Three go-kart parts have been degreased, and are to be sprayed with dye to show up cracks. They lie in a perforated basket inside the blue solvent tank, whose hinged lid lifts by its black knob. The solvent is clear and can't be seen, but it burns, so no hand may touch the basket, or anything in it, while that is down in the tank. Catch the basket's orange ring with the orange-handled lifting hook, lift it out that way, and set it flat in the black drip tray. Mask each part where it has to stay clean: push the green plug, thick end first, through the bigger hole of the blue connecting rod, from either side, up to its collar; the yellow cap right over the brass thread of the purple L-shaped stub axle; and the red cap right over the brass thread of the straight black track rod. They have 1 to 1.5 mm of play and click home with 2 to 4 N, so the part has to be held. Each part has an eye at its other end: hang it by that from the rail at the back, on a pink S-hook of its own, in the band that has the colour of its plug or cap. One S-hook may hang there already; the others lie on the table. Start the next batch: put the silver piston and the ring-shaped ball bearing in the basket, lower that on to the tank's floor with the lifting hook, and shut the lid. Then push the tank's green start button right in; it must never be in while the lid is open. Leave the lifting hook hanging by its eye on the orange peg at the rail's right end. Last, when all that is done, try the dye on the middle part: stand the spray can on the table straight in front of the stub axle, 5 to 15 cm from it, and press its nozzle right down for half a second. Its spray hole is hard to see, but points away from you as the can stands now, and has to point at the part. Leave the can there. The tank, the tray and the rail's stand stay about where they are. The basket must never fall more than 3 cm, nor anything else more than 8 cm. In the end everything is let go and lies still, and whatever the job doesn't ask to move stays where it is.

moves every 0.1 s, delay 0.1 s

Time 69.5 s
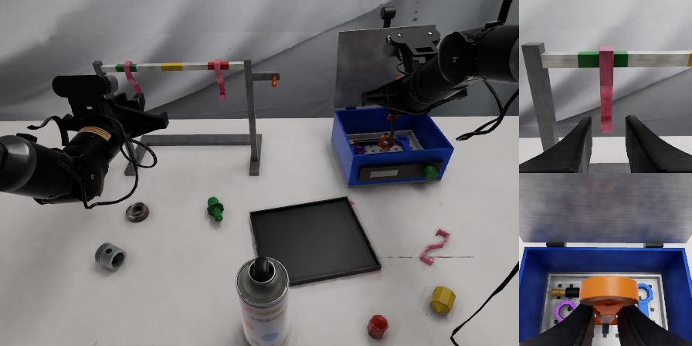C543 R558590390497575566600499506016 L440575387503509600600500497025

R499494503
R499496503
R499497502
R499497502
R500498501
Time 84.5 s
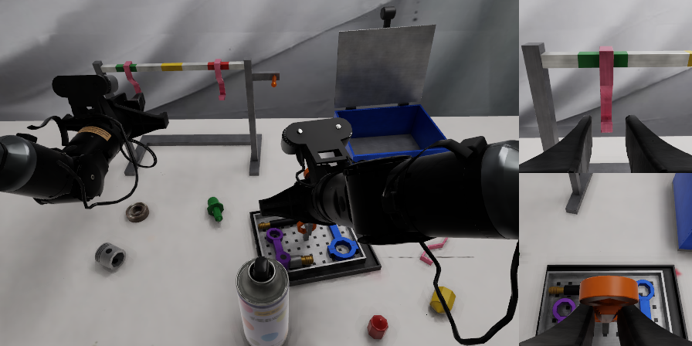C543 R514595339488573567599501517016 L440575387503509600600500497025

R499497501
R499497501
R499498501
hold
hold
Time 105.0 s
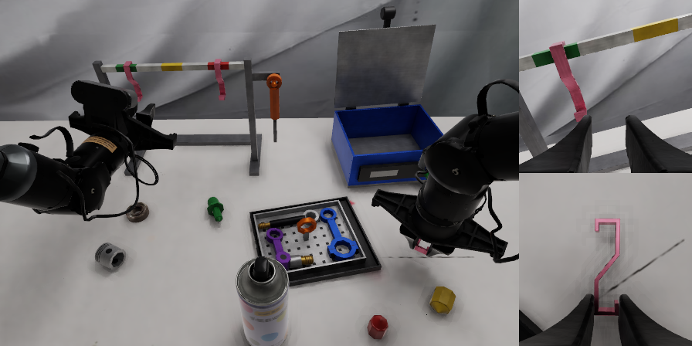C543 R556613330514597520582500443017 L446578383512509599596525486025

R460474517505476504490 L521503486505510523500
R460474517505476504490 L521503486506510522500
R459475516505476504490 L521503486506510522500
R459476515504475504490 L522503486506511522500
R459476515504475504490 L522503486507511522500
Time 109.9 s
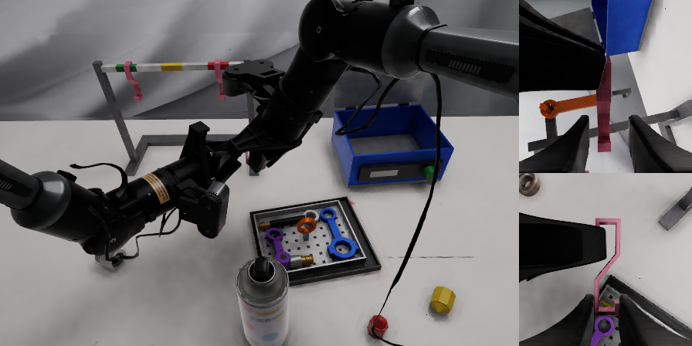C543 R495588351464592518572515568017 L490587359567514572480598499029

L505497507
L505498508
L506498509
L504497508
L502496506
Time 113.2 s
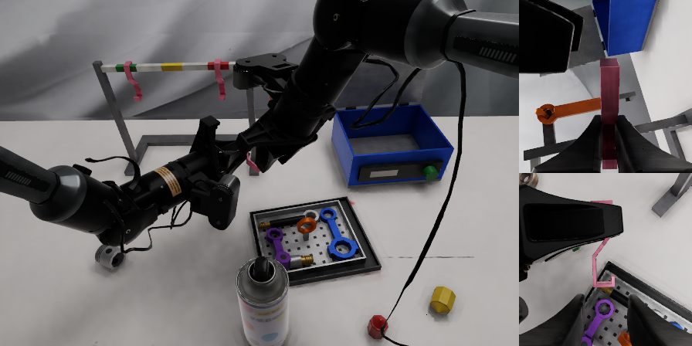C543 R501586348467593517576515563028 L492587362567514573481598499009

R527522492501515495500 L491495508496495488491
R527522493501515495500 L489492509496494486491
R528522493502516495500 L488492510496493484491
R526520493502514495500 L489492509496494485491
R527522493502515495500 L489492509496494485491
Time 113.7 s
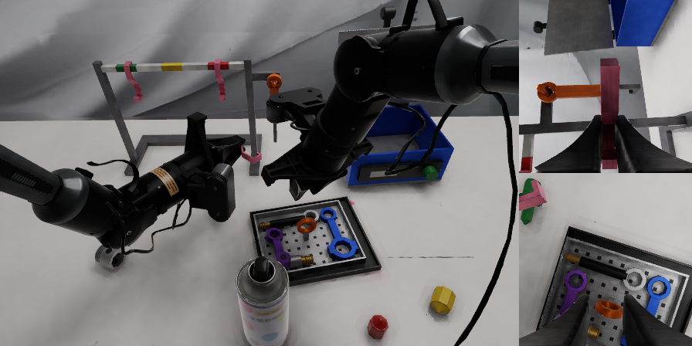C543 R513597343480596521589509544024 L489586365563509577498600491009

R529523492501516495500 L488492509495493484491
R526520493501515495500 L489492509496494485491
R525518494501513495500 L488491510495493483491
R524517495502512495500 L487491512495492481491
R517510497502508497500 L486490513494492479491
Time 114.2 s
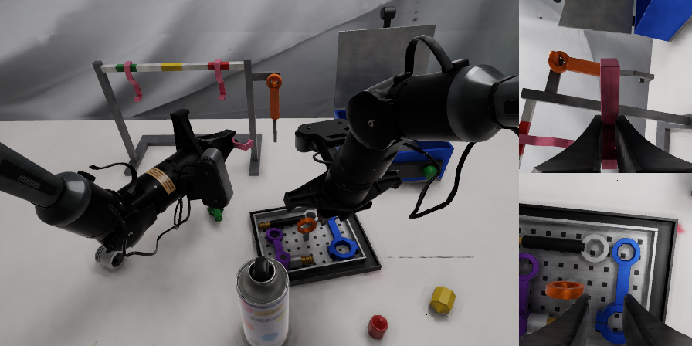C543 R523607339492597523597502525024 L485584368557503582519597483009

R510504500502505499500 L487489512494492479491
R504498502 L486489512494492478491
R502497503 L485489513494491478491
R502497502 L485489513494491478491
R503497502 L485489513494491478491
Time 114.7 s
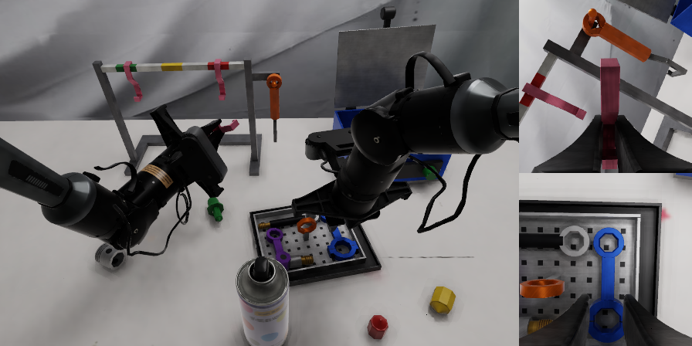C543 R526609338495597524598501518024 L478582374545497589550584478009

R502498501 L485489513494491478491
L486489512494491478491
L488490511493492478491
L488491511493492479491
L488492511492492479491
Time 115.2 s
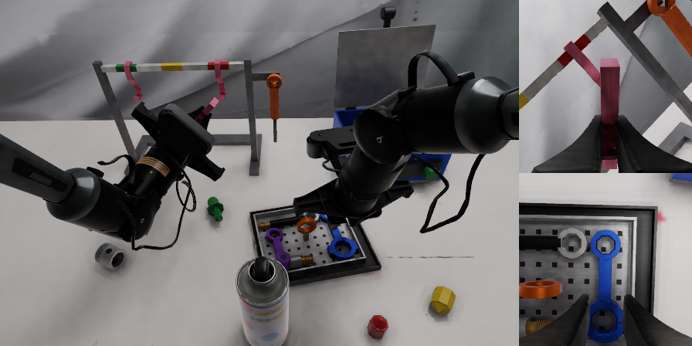C543 R527608339495597525598500519024 L472579379531495595575563479009

L488491512492492479491
L488490511493492479491
L488488511493492479491
L488487511493492479491
L489487511493492478491
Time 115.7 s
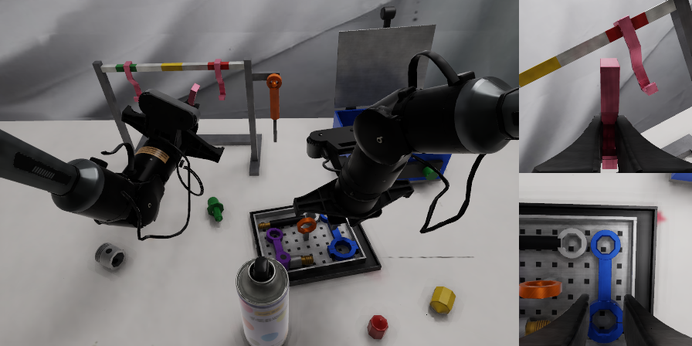C543 R527608339495597525598500519024 L466578384517499598592537484009

L489488510494492480491
L490489509495493483491
L492490507496495487491
L495491505498497490491
L495490504498497491491
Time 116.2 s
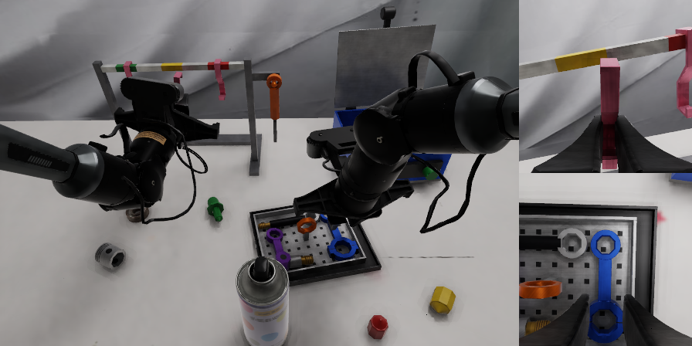C543 R527608339495597525598500519024 L461576388508504600599514492009

L494490505498496491491
L493489506497496490491
L493489506498496490491
L495490503499497493491
L498491502500499496491
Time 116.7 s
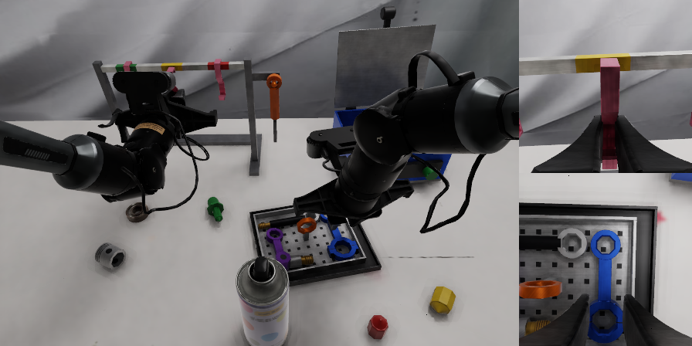C543 R527608339495597525598500519024 L459575390503508600600502497009

L499492501
L500492500
L500491500
L500491500
L500493500
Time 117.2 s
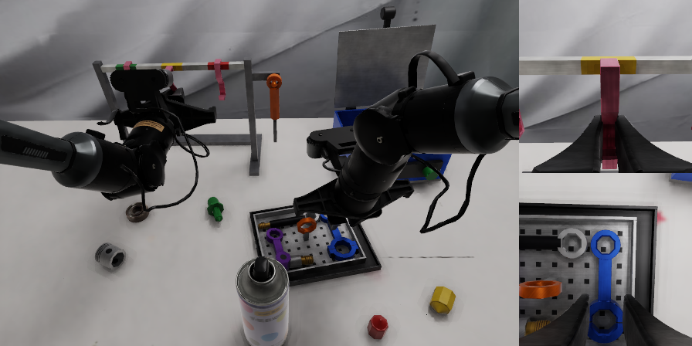C543 R527608339495597525598500519024 L459575390503508600600500497009

L500496500
hold
hold
hold
R499508502500499499500 L500498505499501501491
R497516503 L500497509
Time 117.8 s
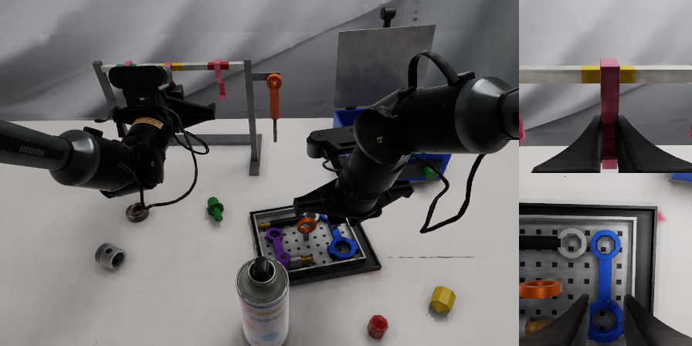C543 R527608339495597526598500519024 L459574390503508600600499497009

R497521504 L500497511
R499524504499501498500 L501499510
R500518502 L501504507
R500515502 L501508507498501503491
R499514502 L500509507498500503491
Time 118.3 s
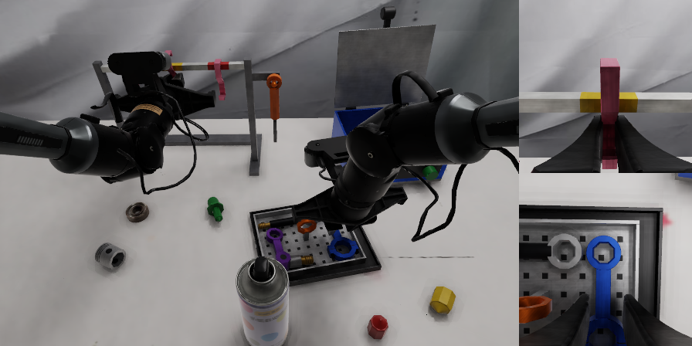C543 R527614340497596526598499518024 L459570393504507600600498496009

R499514502 L500509507
R499511501 L500508505
R500508500 L499506503
R500506499 L499507502
R500505499 L499509501
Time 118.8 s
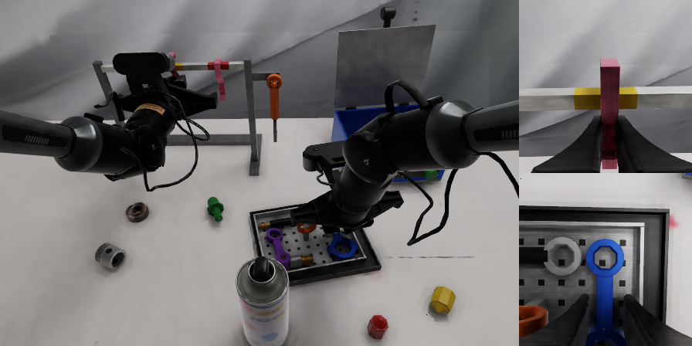C543 R526617341496596526598499518024 L460572395505508600600500495010

R500505499499499500483 L500512501
R501505499499499500483 L500514501
R500504499499499499494 L500511501
R500504498499500500495 L500507500
R500504498499500500495 L500507500
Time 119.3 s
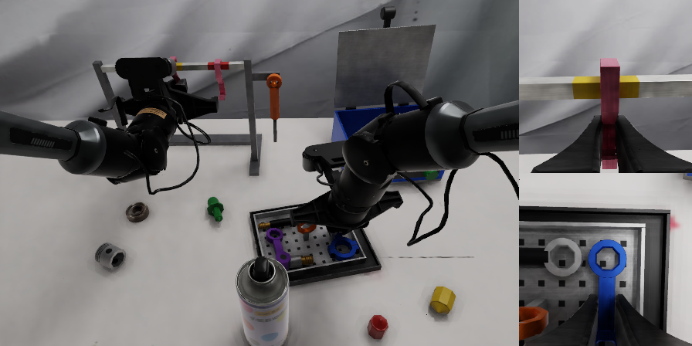C543 R526617341496596527598499518011 L460574395504508600600501496010

R501504499 L500507500
R500504498 L500507500
R500503498 L499507500
R500503499 L500507500
R500503499 L500506500
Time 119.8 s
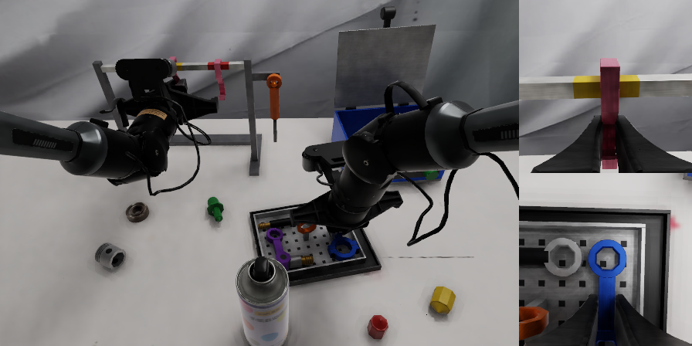C543 R526617341496596527598499518011 L460574395504507600600501496010

R500503499 L500505500
R500503499 L500505500
R500503499 L500504499
R500502499 L500503499
R500502499
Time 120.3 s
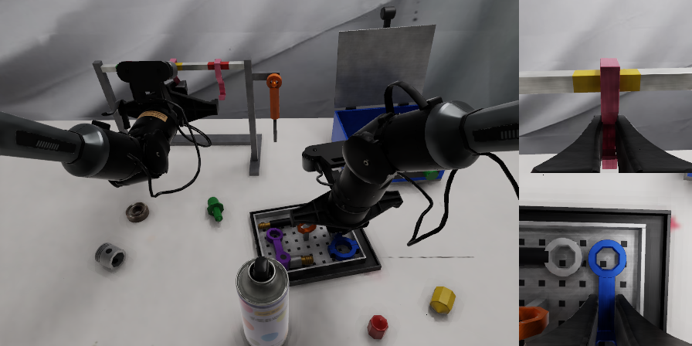C543 R526617341496596527598499519011 L459575395504508600600501496010

R501503499
R501503499
R500502499
R500502499
R500502499
R501502499
R501502499
R500493499 L500499500500501499517
R499484498 L500499500500501499517
R500477498 L501500500500501500512
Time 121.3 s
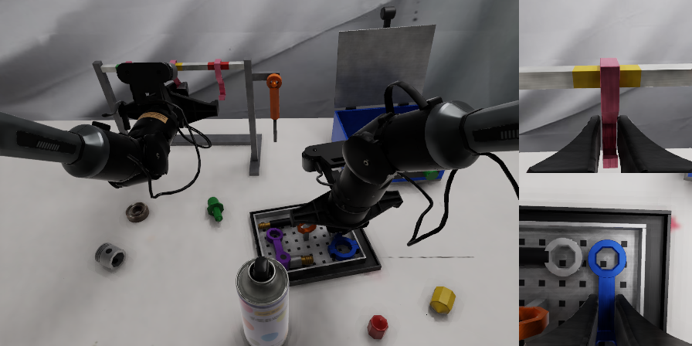C543 R526617341496596526598499519011 L460576395504509600600500496024

R500469499
R499471501 L499497489
R498473503 L498497478
R498477504503500501490 L501496466498502498500
R497479504503500501490 L504491460497504495500
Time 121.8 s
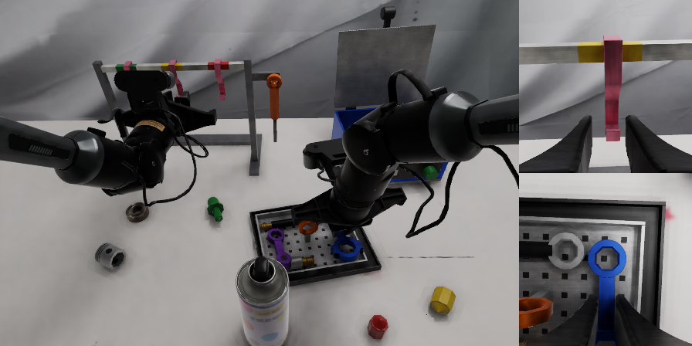C543 R527615340498597523598498518011 L458578391504512599600502495025

R497480505504500502490 L507489469498504495500
R497480506504500502490 L511491468496506494500
R497483505504500502490 L513495465492508492500
R498489504 L513498467491508492500
R499495501 L515501465487509492505
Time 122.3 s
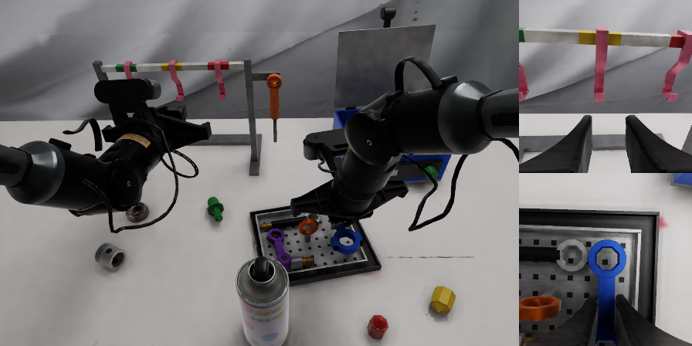C543 R526610341497597525598498518011 L460577376512520597599493490025

L515503462485509492505
L513502470488507494500
L513503470486507494500
L514505467484507494500
L515508463480506493500
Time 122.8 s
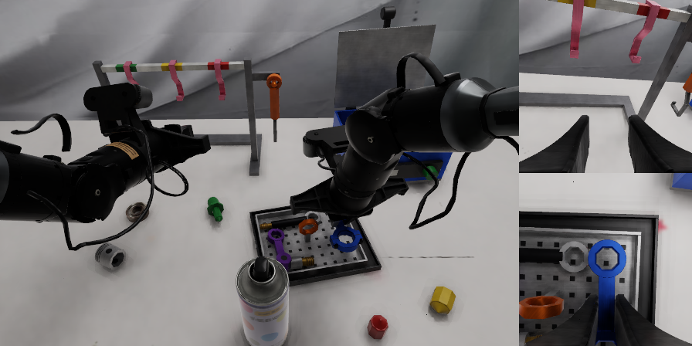C543 R526609341497597526598499518011 L464579364523537590597480483029

L516511462478506494500
L516513464476505496505
L515515466476504497505
L514515472476501499500
L513512478477499500500
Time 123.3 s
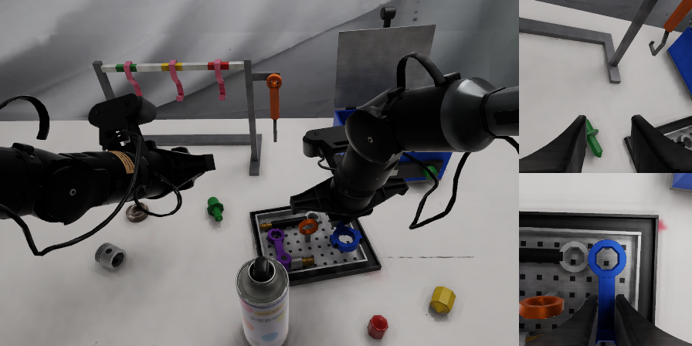C543 R526609341497597526598499518011 L470588347531565569594468488033

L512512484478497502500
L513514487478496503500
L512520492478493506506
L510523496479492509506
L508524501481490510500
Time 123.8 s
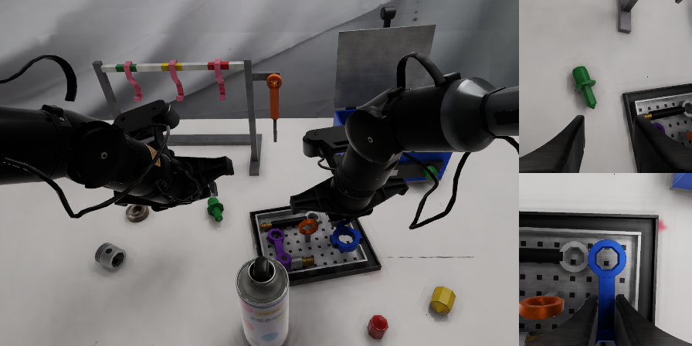C543 R526609341497597526598499518011 L474595343522585547596472505038

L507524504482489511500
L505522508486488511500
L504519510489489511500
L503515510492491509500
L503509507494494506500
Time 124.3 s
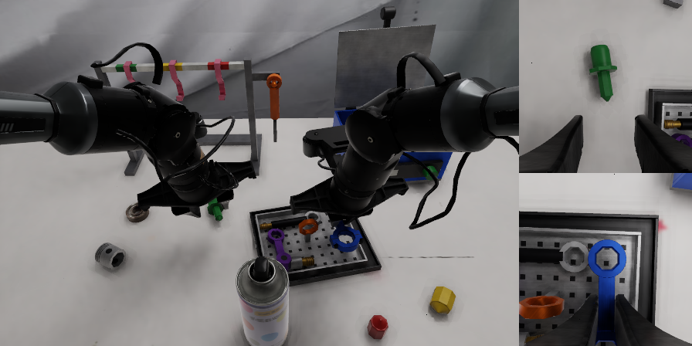C543 R526609341497597526598499518011 L475604345504595532597488523038

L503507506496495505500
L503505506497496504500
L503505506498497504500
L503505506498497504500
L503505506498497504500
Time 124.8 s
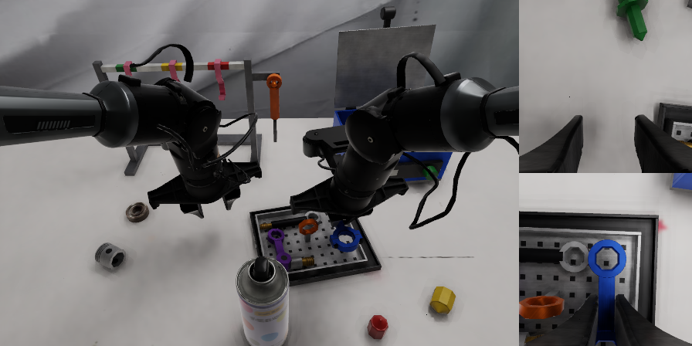C543 R526609341497597526598499518011 L475608348495596526595497531038

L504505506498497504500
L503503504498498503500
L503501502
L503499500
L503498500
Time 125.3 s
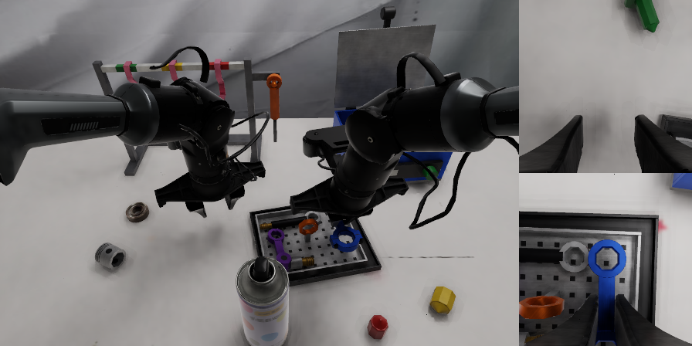C543 R526609341497597526598499518011 L475610350491597523594500534038

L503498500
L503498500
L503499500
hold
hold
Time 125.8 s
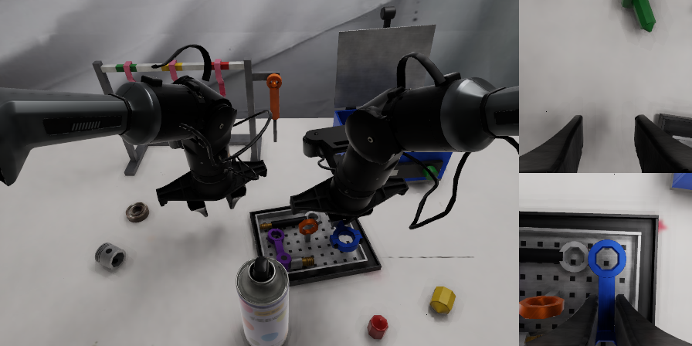C543 R526609341497597526598499518012 L476609350491597524594500534038

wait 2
L501500509503497501500
L502500517505494502500
L503499527509491504500
L503499531510490505500
L502499524508492504500
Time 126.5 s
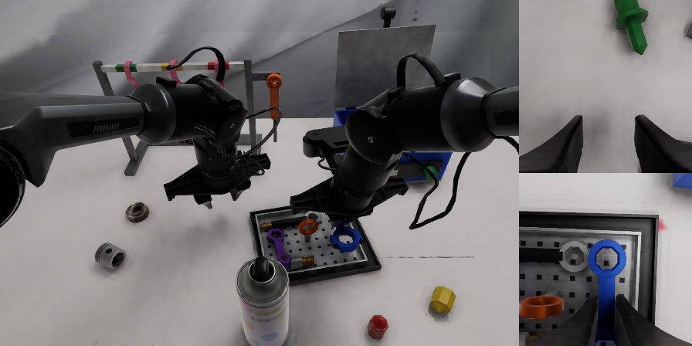C543 R526609341497597526598499518012 L477609356487595529592501540038

L501500521507492503500
L500500519506493503500
L501500518506493503500
L500499515505494503500
L500499511504496502500
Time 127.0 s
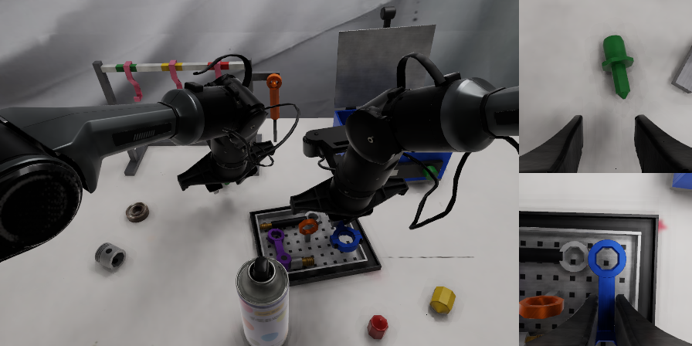C543 R526609341497597526598499518012 L478610365479591536587501549038

L500499509503497501500
L500499509503497501500
L500499509503497502500
L500499509503497502500
L500499508503497502500
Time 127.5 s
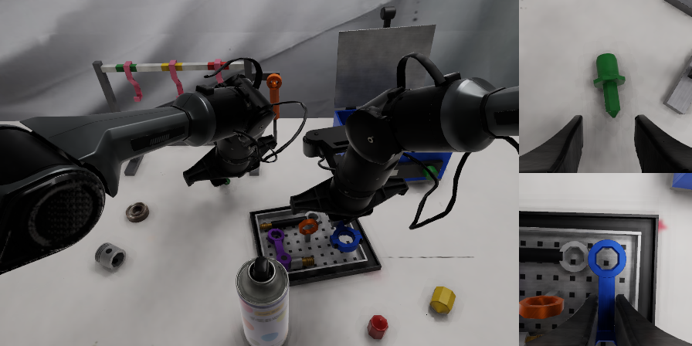C543 R526609341497597526598499518012 L478610369475588540585500553038

L500499505502498501500
L500499502
hold
hold
hold
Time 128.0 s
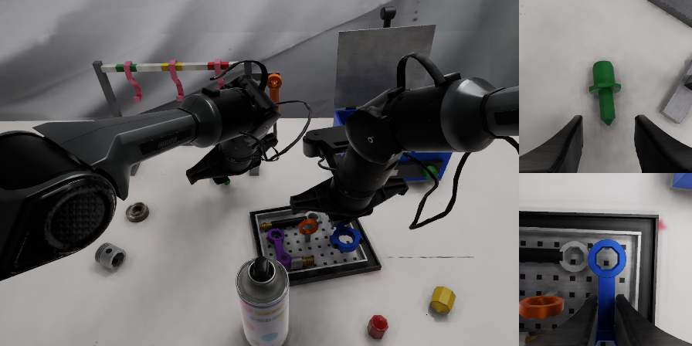C543 R526609341497597526598499518012 L478610371473587541584500555038

L496506504501496500500
L494512507502493501500
L494513506502493501500
L493513506501495501500
L494510505501497500500
L495508506
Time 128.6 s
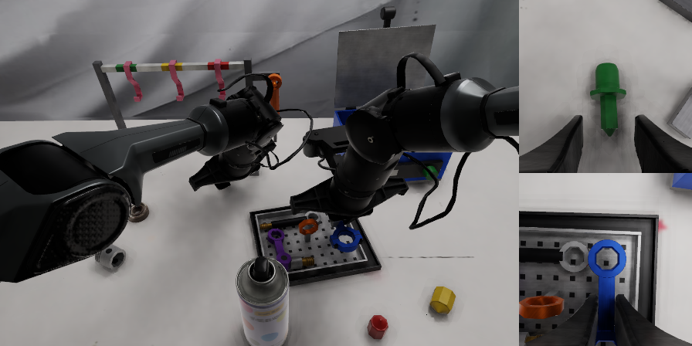C543 R526609341497597526598499518012 L477615372469586540580500560038

L496505505
L496506506
L495507507
L495507508
L496507508
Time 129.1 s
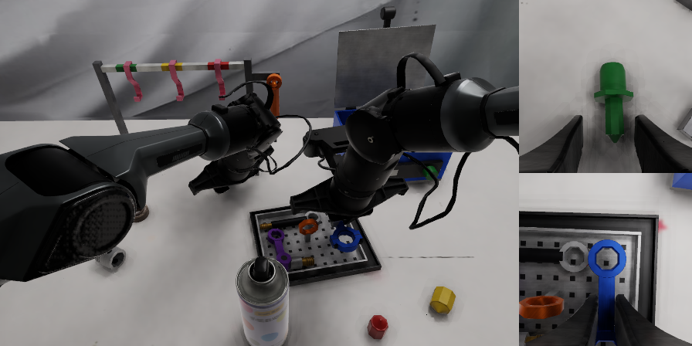C543 R526609341497597526598499518012 L476617372468586539579502561038

L498504507
L499501506
L499499505
L499499505
L499499505501499499467
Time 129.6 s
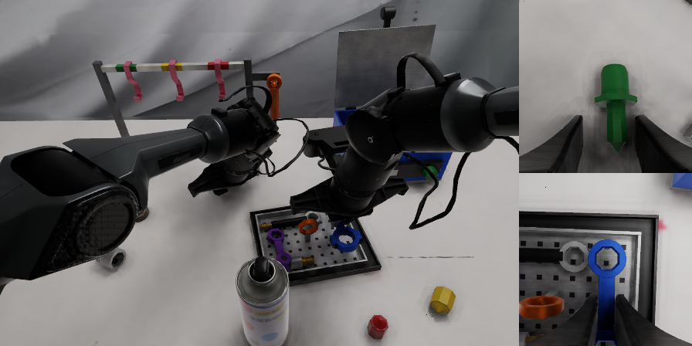C543 R526609341497597526598499518012 L475619373468586539579502561038

L499499504501499499467
L499499502500500499481
L499501500500500500494
L500501500500500500494
L500500499500500500494
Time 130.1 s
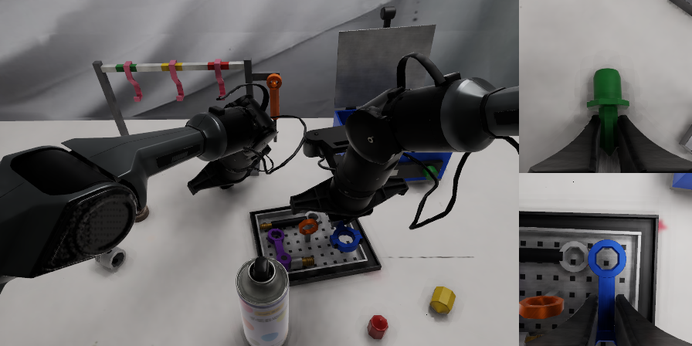C543 R526609341497597526598499518012 L475618374468586540579500562012

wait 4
R494492501502496505490 L499492492
R488484502504492510490 L499483485
R482478502506488515490 L489476484
R480476503506487518490 L482471486
R479478503507486519490 L481475496503508501490
R478478503507486519490 L482482506505516502490
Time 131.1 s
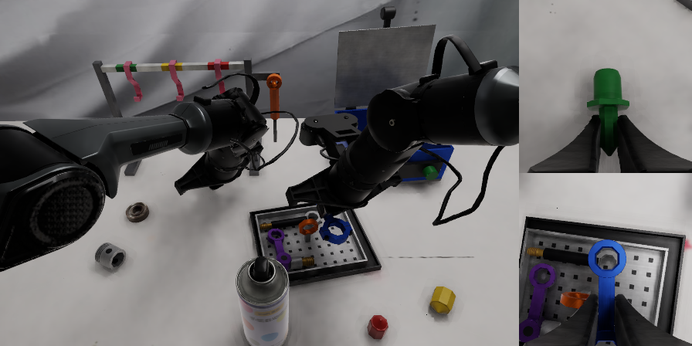C543 R520603341477593529594513532012 L471612369468586540579501561012

R477480503507486519490 L484489514507521503490
R477480503507486519490 L486492517507524504490
R477481502508486519490 L489492516507524504490
R477482502508486519490 L491492515507525504490
R477483502508485520490 L494492513507525504490
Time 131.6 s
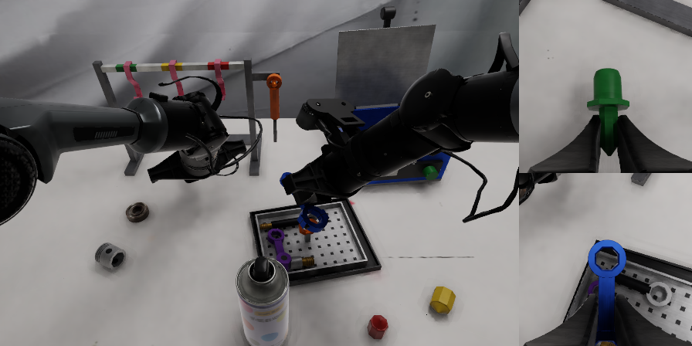C543 R509594341445578530577534554012 L464609373480581554594500535012

R476485500507485520490 L496492511507525504490
R476490498506484520490 L498493508507524504490
R475492497505484520490 L499494506507524504490
R476492498505484521490 L500494504506525504490
R475491499506484521490 L501495502506525504490
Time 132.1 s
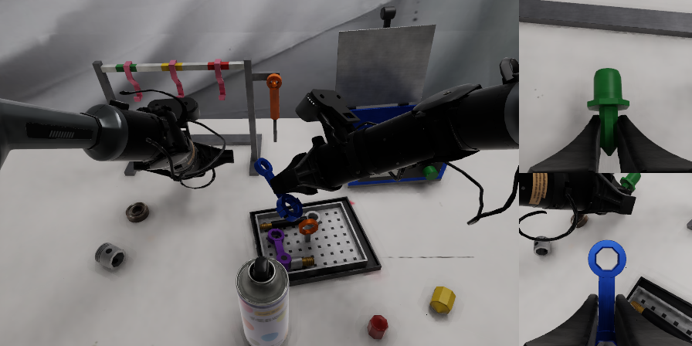C543 R500590341422558523554545571012 L462608376496576564600503502012

R475489500507484522490 L503495499506525504490
R475488501508484522490 L504496497506524503490
R476490500508484522490 L506497495507525503490
R476491499508484522490 L507496494507525502490
R484492499505489516490 L508497491507525502490
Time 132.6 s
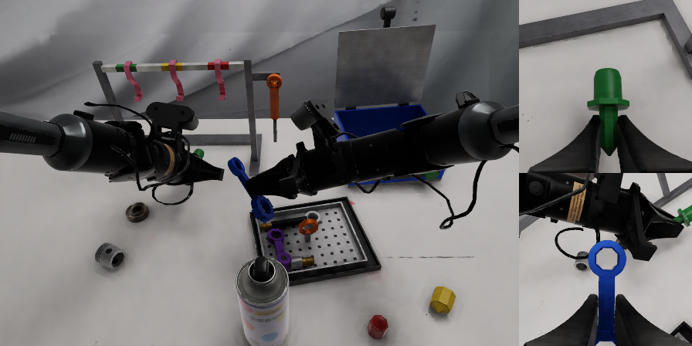C543 R490589341406534509525549584012 L463609374516573567595508469012

R492492499503494510490 L509498488507525501490
R497492500501497506490 L510498485507524500490
R498492500501498505490 L510498484507523499490
R498493500500499505490 L511497482507523498490
R498494500500499504490 L512496480507524498490
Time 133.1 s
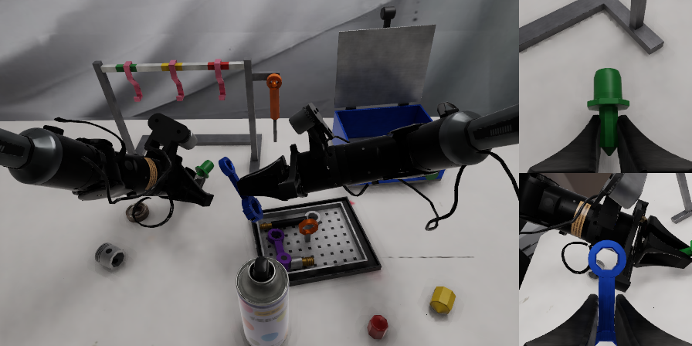C543 R489588340404528505519548586012 L467610367538568562580510440012

R499495500500499503490 L513496477507525497490
R500497500 L513495475507525496490
R500498500 L513495472507524495490
L513494470508524494490
L514492468508524492490
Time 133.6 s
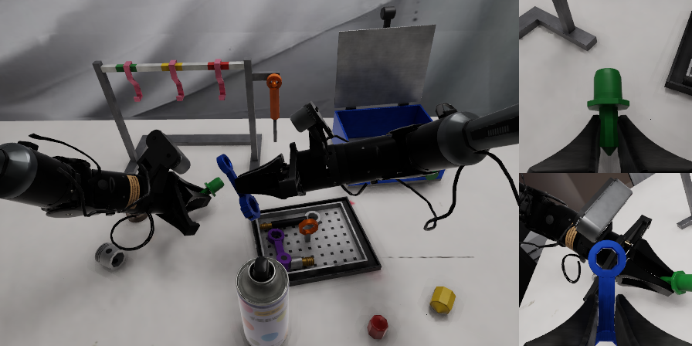C543 R488587340403525504516549586012 L472610355561562550556512418012

L514491468508523491490
L513490466508522490490
L512491467507521490490
L509494476505515492490
L508494480504512493490
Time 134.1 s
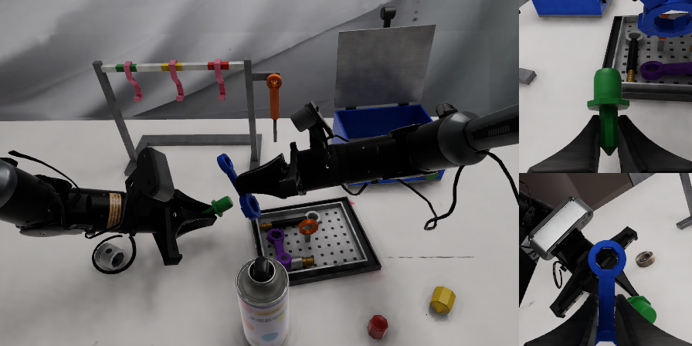C543 R488586340403525504517549586012 L477606343579550536533514407012

L508495483503510493490
L508495485503509493490
L507496488503508494490
L507496493502505496490
L507496496501502497490
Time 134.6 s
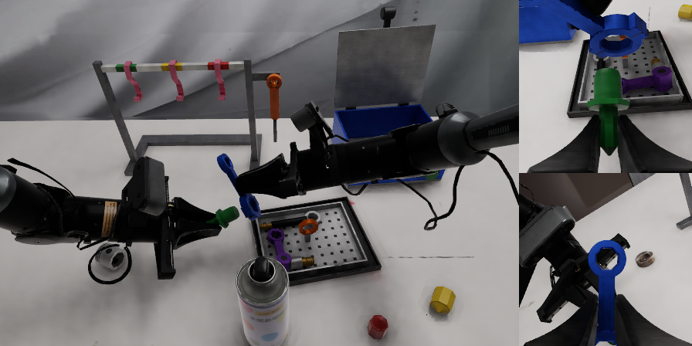C543 R488586340403525504517549586012 L480604337587542527522516404012

L508497499
L509496500
L510494500
L509494501
L506495502
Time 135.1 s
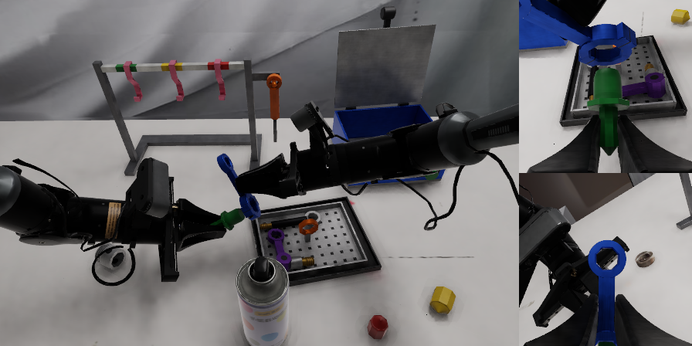C543 R488586340403525504517549586012 L482603335588541525520516403012

L504496503
L502497504
L502497504
L502497504
L502497504
L501497503
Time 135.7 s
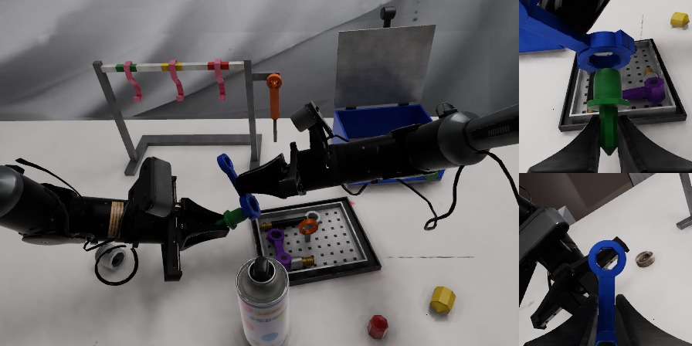C543 R488586340403525504517549586012 L483602335588540525520516403012

L501498502
hold
hold
hold
hold
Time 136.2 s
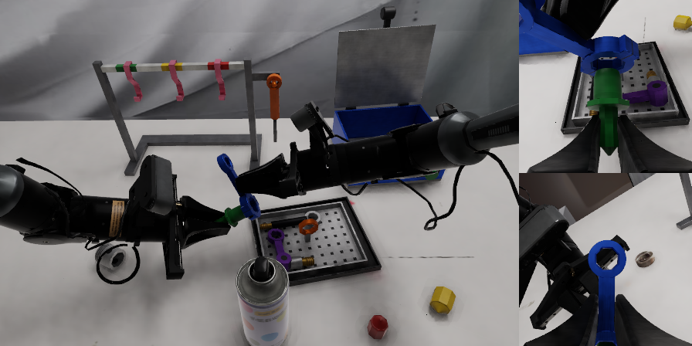C543 R488586340403525504517549586012 L484602336588540526521516404013

L499499500
L499497500
L500498500
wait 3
L500500498
L499500498
L500500498
L500501498
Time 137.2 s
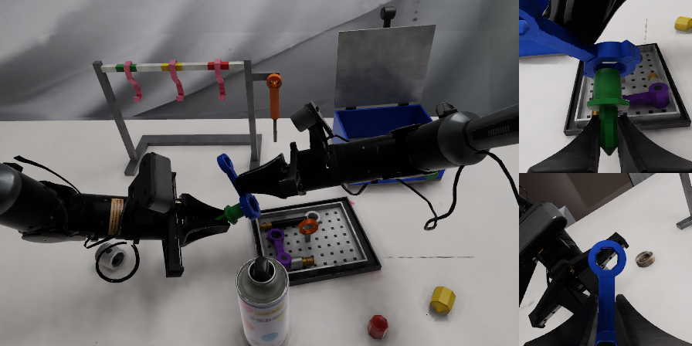C543 R488586340403525504517549586012 L484601336588540526521517404013

L500501498
L500501498
L500501498
L500501498
L500501498
L500501498
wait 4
L502499500499500499490
L505497500
L508495500
